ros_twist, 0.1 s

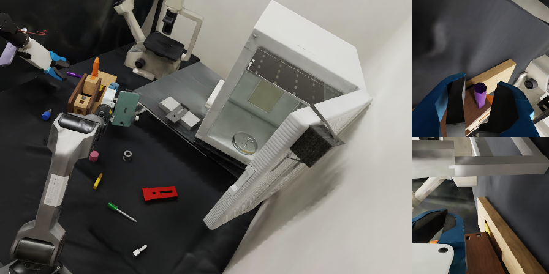R 605 72 102, 86 45 -26, -23 -11 -97, 0. L 537 265 70, 66 -16 -73, 72 43 55, 35. Camera -174 -509 867, 74 13 -66, 47 -80 37

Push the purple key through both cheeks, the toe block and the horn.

right_twist: {linear: {x: 0.000, y: 0.000, z: 0.000}, angular: {x: 0.00, y: 0.00, z: 0.00}}
right_gripper: {position: 0.000}
left_twist: {linear: {x: -0.060, y: -0.030, z: 0.029}, angular: {x: 0.00, y: 0.00, z: 0.00}}
left_gripper: {position: 0.036}
